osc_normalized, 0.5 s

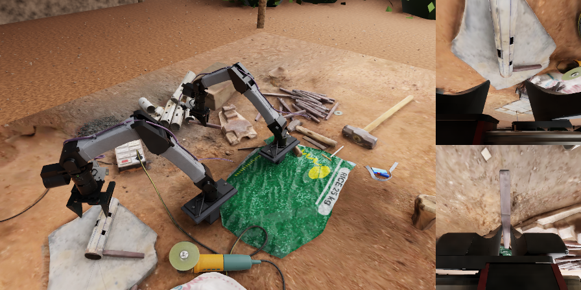R 430 -128 114, 8 4 -100, 39 -92 0, 18. L 188 618 202, 7 -7 -100, -70 -71 1, 86. Camera -538 734 966, 56 -56 -61, -71 -71 0

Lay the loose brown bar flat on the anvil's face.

[-0.383, -0.697, 0.132, 0.002, 0.025, 0.406, 1.00, -0.001, -0.002, 0.001, 0.000, 0.000, 0.000, -1.00]
